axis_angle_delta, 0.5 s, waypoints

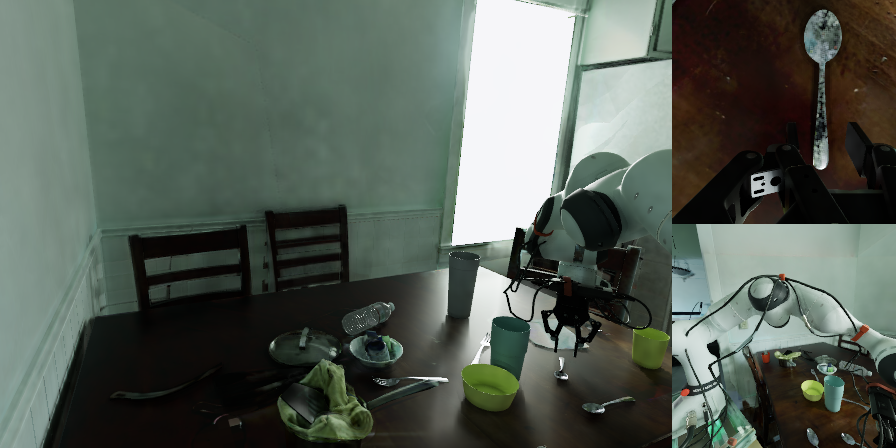R 570 317 36, -34 -6 -94, -18 98 0, 40. Camera -563 163 573, 75 62 -22, 64 -77 2

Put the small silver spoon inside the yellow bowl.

position: -0.1 0.4 -1.5; rotation: -0.67 -0.67 0.31 0.5
